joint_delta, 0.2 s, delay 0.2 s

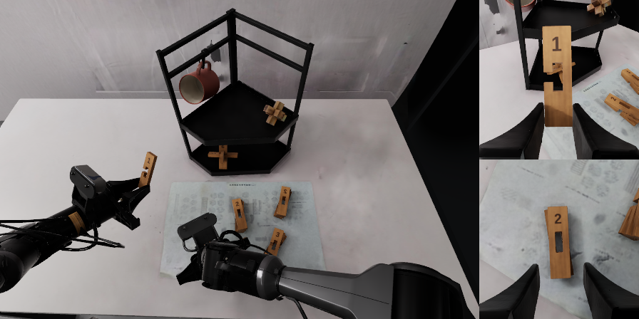R joints 73 108 -72 -24 42 60, 183 76 68, 36 18 -92, 49 -87 2, 41. L joints 27 77 -23 88 -59 -57, 300 237 184, 73 -58 -37, -61 -79 6, 25. Camera 10 2 715, 57 2 -82, 2 -100 -1

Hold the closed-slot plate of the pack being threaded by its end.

R501518519482464521499 L500500500498500500487
